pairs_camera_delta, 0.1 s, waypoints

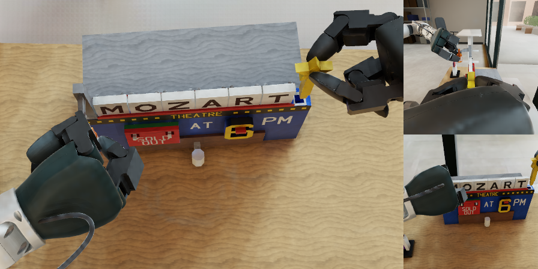R 113 -65 644, -99 9 6, -7 -95 31, 8, tips -25 72 122, -24 88 121, -58 39 54. L -118 8 669, -5 -56 83, 100 -6 3, 19, tips 13 68 124, 12 89 123, 46 35 50. Camera 880, 0 -31 -95

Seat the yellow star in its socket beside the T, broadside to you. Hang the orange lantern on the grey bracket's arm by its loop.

R: position x=+0 y=+0 z=-1 rotation rx=+0.1 ry=-0.2 rz=+0.1 grip=-8 index index_x=+0 index_y=+0 index_z=+0 | L: position x=-1 y=+2 z=+8 rotation rx=+0.5 ry=-0.2 rz=-0.4 grip=-8 thumb thumb_x=+0 thumb_y=+0 thumb_z=+0 index index_x=+0 index_y=+0 index_z=+0
